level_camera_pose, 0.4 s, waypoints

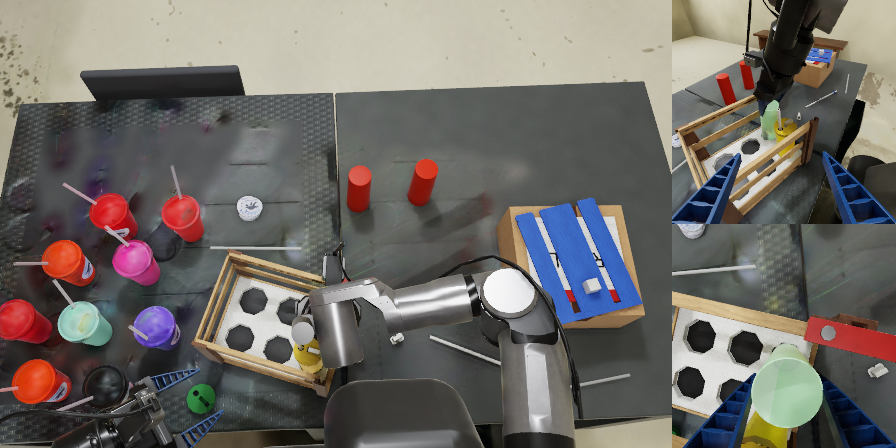R -25 1155 290, -8 94 33, 100 9 -3, 57. L -222 992 109, 78 34 52, 56 0 -83, 75. Camera 1308, -1 92 38, 100 1 0
R494789323492594533600509497057 L444748277578534552556500417075

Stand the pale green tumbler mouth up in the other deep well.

R491793324500596527600501496016 L444748277578534552556500417076
